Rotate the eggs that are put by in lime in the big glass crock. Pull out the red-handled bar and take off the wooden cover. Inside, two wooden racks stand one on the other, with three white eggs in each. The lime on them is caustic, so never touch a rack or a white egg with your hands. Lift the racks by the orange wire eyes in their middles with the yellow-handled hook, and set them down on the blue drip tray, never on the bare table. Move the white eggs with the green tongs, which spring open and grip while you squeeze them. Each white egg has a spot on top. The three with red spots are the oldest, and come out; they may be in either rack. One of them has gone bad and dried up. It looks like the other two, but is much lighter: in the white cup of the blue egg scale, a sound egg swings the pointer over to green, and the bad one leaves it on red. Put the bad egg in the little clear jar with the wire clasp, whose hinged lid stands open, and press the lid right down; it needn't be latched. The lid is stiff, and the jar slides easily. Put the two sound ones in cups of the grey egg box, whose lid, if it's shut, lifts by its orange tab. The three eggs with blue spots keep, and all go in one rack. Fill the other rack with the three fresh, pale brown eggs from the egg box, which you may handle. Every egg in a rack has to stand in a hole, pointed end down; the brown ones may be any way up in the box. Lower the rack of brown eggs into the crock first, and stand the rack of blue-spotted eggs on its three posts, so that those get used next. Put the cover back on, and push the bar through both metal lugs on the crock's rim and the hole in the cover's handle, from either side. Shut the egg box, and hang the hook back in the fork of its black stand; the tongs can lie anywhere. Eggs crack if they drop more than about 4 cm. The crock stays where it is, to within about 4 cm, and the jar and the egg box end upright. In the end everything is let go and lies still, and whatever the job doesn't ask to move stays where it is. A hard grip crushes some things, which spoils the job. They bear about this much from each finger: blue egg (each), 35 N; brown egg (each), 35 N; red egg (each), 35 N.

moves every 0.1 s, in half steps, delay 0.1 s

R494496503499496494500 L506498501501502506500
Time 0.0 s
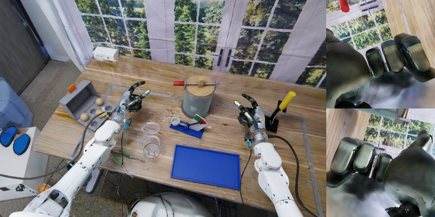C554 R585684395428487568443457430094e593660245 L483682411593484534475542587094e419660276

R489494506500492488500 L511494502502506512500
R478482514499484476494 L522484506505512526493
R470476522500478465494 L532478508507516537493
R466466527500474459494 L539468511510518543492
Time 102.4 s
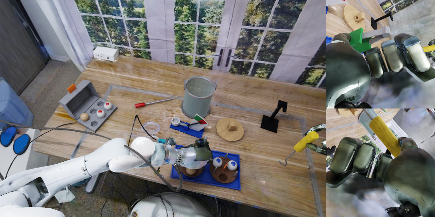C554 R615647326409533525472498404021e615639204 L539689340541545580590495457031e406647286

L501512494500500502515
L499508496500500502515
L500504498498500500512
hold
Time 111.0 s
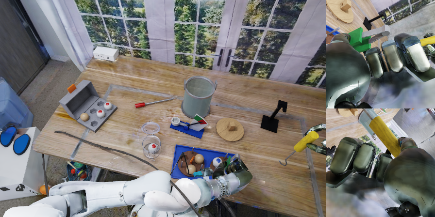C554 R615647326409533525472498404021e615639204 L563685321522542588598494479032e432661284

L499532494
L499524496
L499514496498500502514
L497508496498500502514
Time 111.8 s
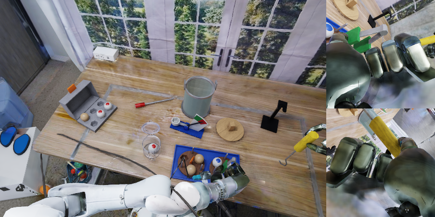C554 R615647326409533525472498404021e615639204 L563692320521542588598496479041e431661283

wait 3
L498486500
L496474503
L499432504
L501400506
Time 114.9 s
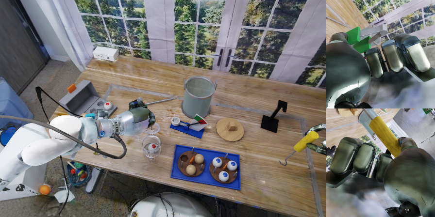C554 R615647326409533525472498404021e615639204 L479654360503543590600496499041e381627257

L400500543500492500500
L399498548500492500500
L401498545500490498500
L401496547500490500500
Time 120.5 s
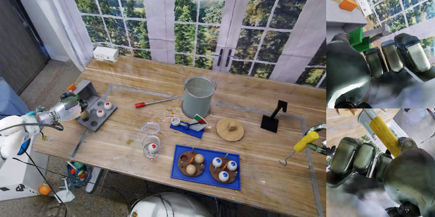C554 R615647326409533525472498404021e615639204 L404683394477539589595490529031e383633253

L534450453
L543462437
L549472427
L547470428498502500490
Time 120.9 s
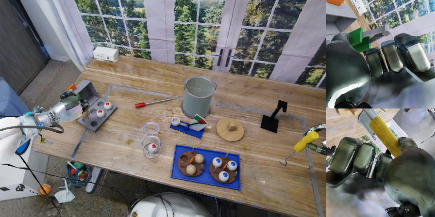C554 R615647326409533525472498404021e615639204 L411673385477539589595490529031e381630243

L548468432e496482438
L548470432
L553476435
L555480439500502500490
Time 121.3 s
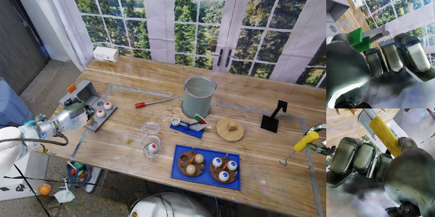C554 R615647326409533525472498404021e615639204 L419667374477539589595490529031e381628232

L562482443
L567486445500502500490
L574492449
L577494455498502500490
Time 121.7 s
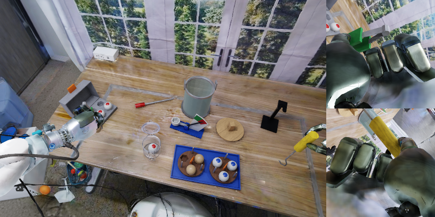C554 R615647326409533525472498404021e615639204 L433663361477539589595491528031e383627223

L582500458
L584500460500504500490
L586504459
L586504459
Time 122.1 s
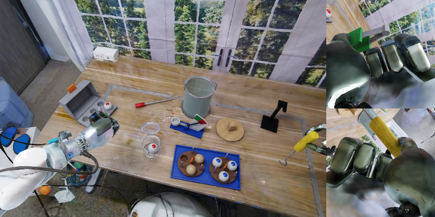C554 R615647326409533525472498404021e615639204 L446662355478539589596491528031e384627221

L590502458
L590498460500504500490
L590500460e493506540
L591500462e491508551
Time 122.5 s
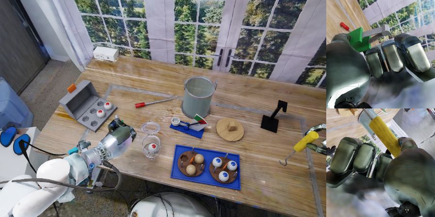C554 R615647326409533525472498404021e615639204 L464663346477539589596492528031e384630225

L591502464
L592504468498506498490
L593508474500506500490
L590510483
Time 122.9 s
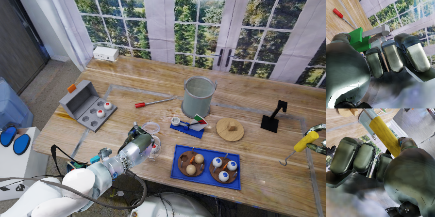C554 R615647326409533525472498404021e615639204 L480664340478540589596493527031e384634237

L593518486
L594520490e556572581
L595524498e572578568
L594530504498506498490
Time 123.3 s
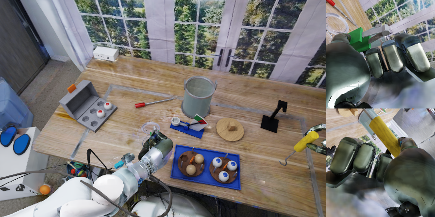C554 R615647326409533525472498404021e615639204 L496668339478538590596493527031e392646253

L593532505
L587532510
L589534507
L587536506
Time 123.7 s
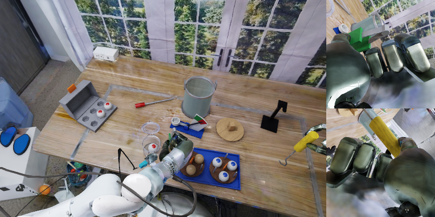C554 R615647326409533525472498404021e615639204 L513674341479539590596493525031e408659260

L565526502
L545520502
L523508502
L508502500
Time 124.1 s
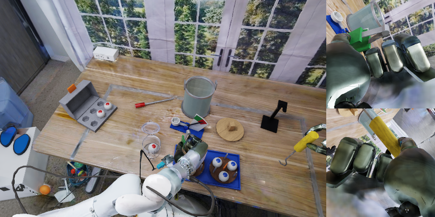C554 R615647326409533525472498404021e615639204 L524679341480540590597493525031e419664263

hold
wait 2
L502510502
L504520501500500502490
L502538500
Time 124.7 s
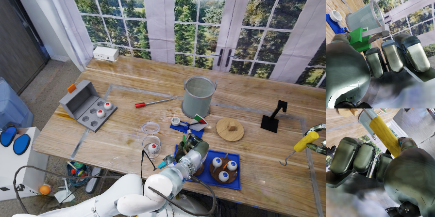C554 R615647326409533525472498404021e615639204 L525680342480539590597493525031e419664263

L504546497
L499546496
L499544492
L499532496
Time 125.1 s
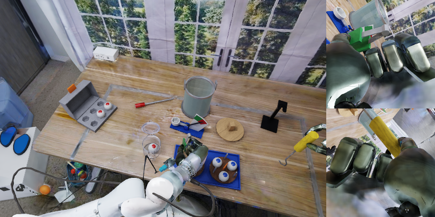C554 R615647326409533525472498404021e615639204 L525687342480539590597493525031e418664262

L499526496
L499516496500502500515
L499510496500502502515
L499510496498500502512
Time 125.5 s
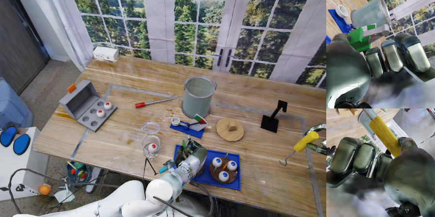C554 R615647326409533525472498404021e615639204 L525690342480539590597493524035e417664262

L501506496
hold
hold
hold
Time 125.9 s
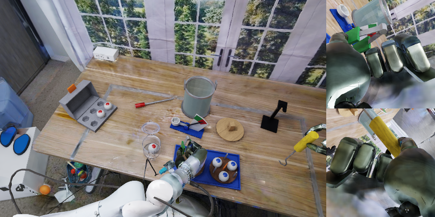C554 R615647326409533525472498404021e615639204 L525691342480539590597494524041e417664262

hold
R444500507500492500490 L496490499
R388500511500482500490 L492476501
R359504511500476500490 L495436507
R361506510498476500490 L498408513501498496500
R361502510498476502490 L506390554497488482500
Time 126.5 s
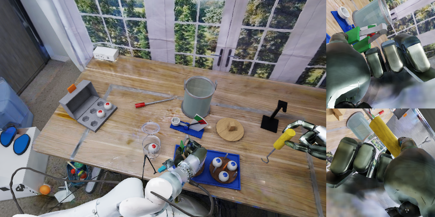C554 R595647328407533515483498401021e614640204 L524685341479541589597495524041e419664263

R362498512500476502490 L507396588489478474500
R362500512500476500490 L501398612488470470500
R362498512500476500490 L502402616486470470500
R361496510500474500490 L503406613484470470500e599488573
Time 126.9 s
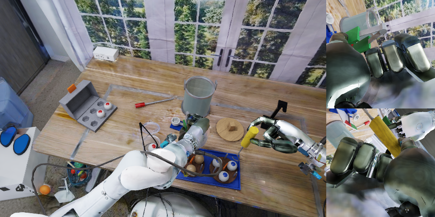C554 R568647331406533500499497400021e615641209 L527666355476553581590482539041e435667270

R361496510500474500490 L501404614486470468500e595476580
R372500512502478500490 L492410609486470470500
R380504511502478502490 L485418603484472470500
R428516508500484502490 L461436597484472468500
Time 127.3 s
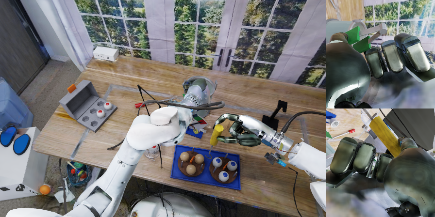C554 R545648333407534487513497401021e615644218 L527652373473566570577471557041e452664281

R472528503500490502490 L440450591484472468500
R496522503 L411474580482470471500
R498508502 L396484573482470469500
L390508556482470469500
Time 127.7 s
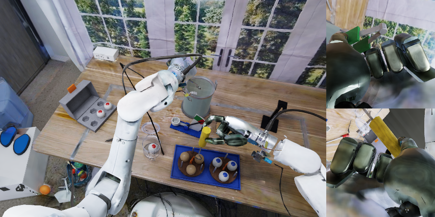C554 R536652334408533480521497402021e613647225 L515642392478581554555465576041e460659289

L394526543482470469500
L407556516480472471500
L416576498480472471500
L430596475482472469500
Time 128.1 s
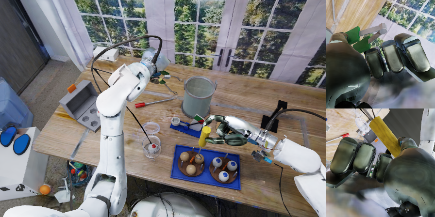C554 R536652334408533480521498402021e613647225 L497647399486590541534466588041e460660288

L436608461482472469500
L438618453480474469500e476536407
L438618453480472469500e471530410
L434620454479472474500
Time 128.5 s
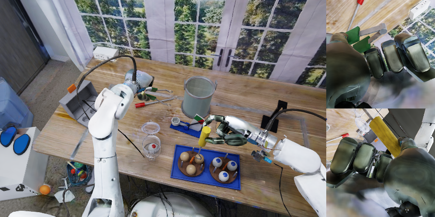C554 R536652334408533480521498402021e613647225 L484669392503597526506474596041e458667270

L440618452479474474500
L440616454480472471500
L438620453480472469500e470510430
L438618453480474471500e458508439
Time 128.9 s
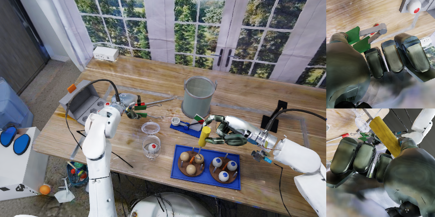C554 R536652334408533480521498402021e613647225 L473691383521597515483488598041e457670255

L434620454479474477500
L458602469487484484500
L476586482492492491500e472502479
L490556492497496496500e469502488
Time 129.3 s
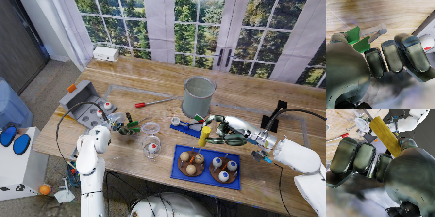C554 R536652334408533480521498402021e613647225 L464712377534594509469502595041e453671246

L493536495
L502518498
L500508500
L500502500500500500530
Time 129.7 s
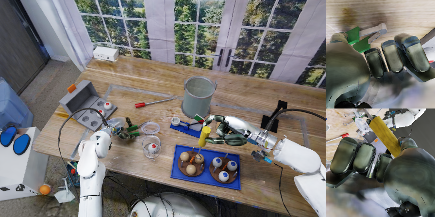C554 R536652334408533480521498402021e613647225 L463718376534594509468503595041e449671245

L498500500500500500530e484500499
L498500500500500500513e484500499
hold
hold
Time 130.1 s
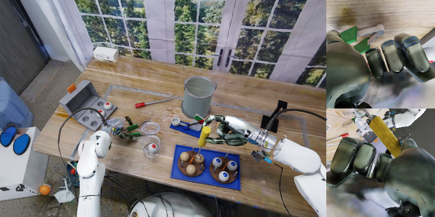C554 R536652334408533480521498402021e613647225 L463718376534593509467503595069e448671245

hold
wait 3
R500508498 L498484498
R501516496500498500490 L494468499
R501532496 L490432500501502504500
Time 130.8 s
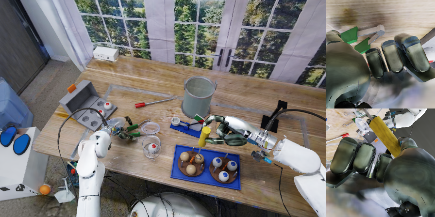C554 R536653333408533479521498402021e612648225 L463717375535594508468504595069e447671245

R502546500 L484404501501504508500
R500536500 L489372508505512517493
R498524500 L494358511506518523493e454498549
R495508505 L490364520509520527490e439494567
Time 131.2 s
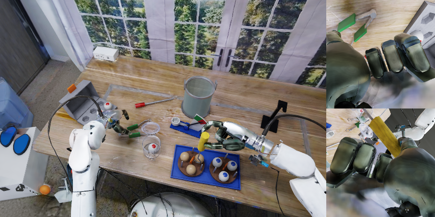C554 R536660333408533479522498402021e611650226 L460699374527596504473503596067e443671249

R490502510 L477382527510520529493
R486498513 L451416542507520527492
R485500515 L427438557507520527494
R484500513 L397468569505516528491e397452570
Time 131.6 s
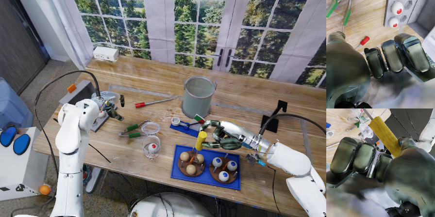C554 R534661335408533479522498402021e610651227 L454680379509599506489495599052e430667263

R486500513 L384484577503516528494e390440562
R493500507 L374496577502516530491
R499498504 L380494576503518528493
L382492575503518528492
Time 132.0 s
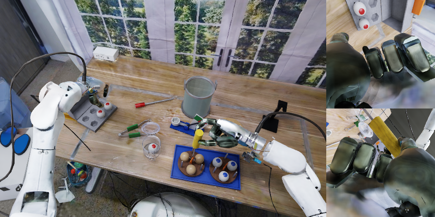C554 R532661336408533478522498402021e609651229 L433678394489599508505492600038e411656275

L382494575503516528494e435418553
L384494575503518528491e443412554
L383498571501518528493
L387498570501518526491
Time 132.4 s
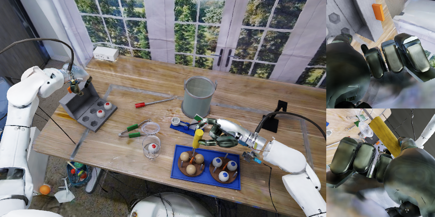C554 R532661336408533479522498402021e609651229 L409678409471595514520492598024e400640286

L390496572501518526494
L393500571501518526493
L401502568503518526495
L437536545503516524500
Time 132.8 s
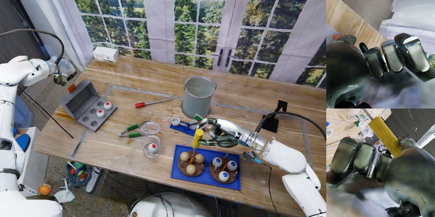C554 R532661337408533479522498402021e609651229 L386679423455587521535495593011e398625299

L470570522500516522500
L495576505497514517491
L506558499498508511491
L507522503
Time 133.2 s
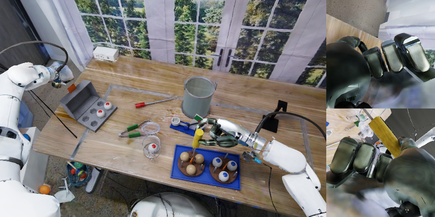C554 R532661337408533479522498402021e609651229 L379690427446580526544501590000e401621305

L506510501
L507500503
L507498503
L505498503
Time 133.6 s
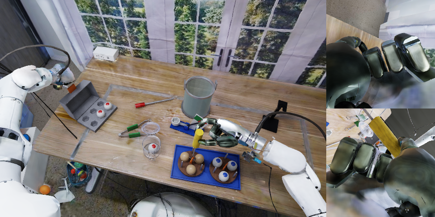C554 R532661337408533479522498402021e609651229 L379693427445579527545501589000e401622304

L505498503
L505498503
L505498503
L505498503
L505498503
L503498504
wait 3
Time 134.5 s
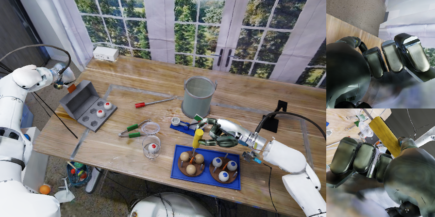C554 R532661337408533479522498402021e609651229 L379692428445579527546501589000e401622304

hold
R500492500 L511498492
R500484500 L522496486
R500478500 L528492478
R500476500 L532490474
R500452500 L541480468500502498500
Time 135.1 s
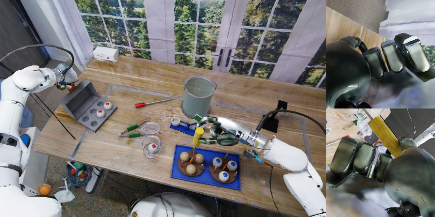C554 R532658337408533478522497402021e610650229 L385691425445579527545501589000e399625300

R500428500 L548472464
R502404500502502500490 L557472459498500498500
R502394500502504500490 L569476454497500496500
R500388498 L574488451
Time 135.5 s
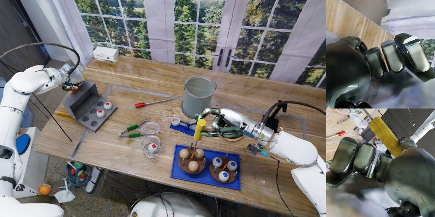C554 R532644337408532479521496402021e614646229 L395685418447581526545501589000e396629293

R500390498502504500490 L580498450497502496500
R500390502504504497490 L582514448497504494500e491522463
R500392502506504497490 L576520451497502496500e493522465
R505402515506506499490 L568536450496502499500
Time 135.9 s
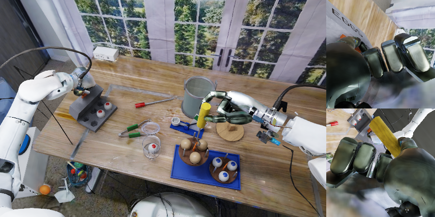C554 R532625337407532481518495402021e619640230 L410684410450583526545499589000e395633287

R507414527504508499490 L572544452497502496500
R509432547504510497490 L567556455497502494500
R509444557504510497490 L561562458497502494500
R511462577502510500490 L546562465
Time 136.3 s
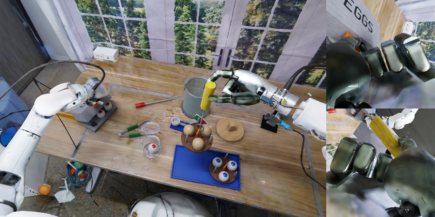C554 R533609342406533487513496401021e622634236 L423692402452584525545500589000e396640281

R513476591502512502490 L541560470495500497500
R515486599502514502490 L530550478
R513490601502514502490 L525544481497502496500
R514490603500514502490 L516536487
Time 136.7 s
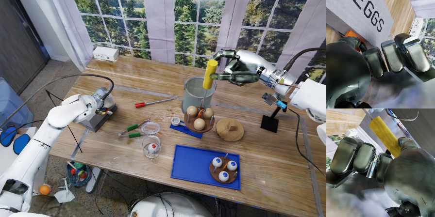C554 R536606362406533497502497400021e621632250 L432703397454586523545500589000e399645277

R512490604500514502490 L508532488
R512488604502514502490 L503520493
R512490604502514502490 L501514494
R512490606502514502490 L499508496
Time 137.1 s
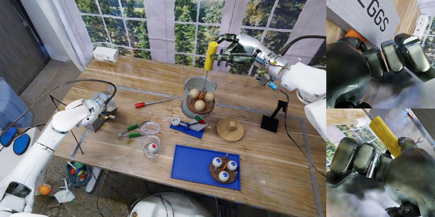C554 R540606383406533507491497400021e616631263 L433708395455586523546500589000e399647276

R512490604500514502490 L499508496
R510486604500512502490 L499508496
R510486604502512500490 L499508496
R509504588502516502490 L499506494
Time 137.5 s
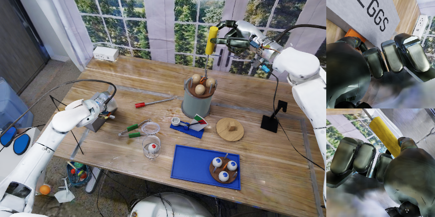C554 R544606405407533517481496402021e610628275 L433708396455586524546500589000e400647276

R505520568502516502490 L499506494
R497542535500510500490 L499506496
R494548509500506502490 L499506496
R494534499 L499506494
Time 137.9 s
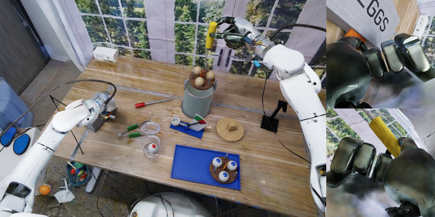C554 R545612416409533526471497404021e605628281 L433708396455586524546500589000e400647276

R493522497 L499508494
R496502499 L499506496
L499506494
R498496500 L499506494
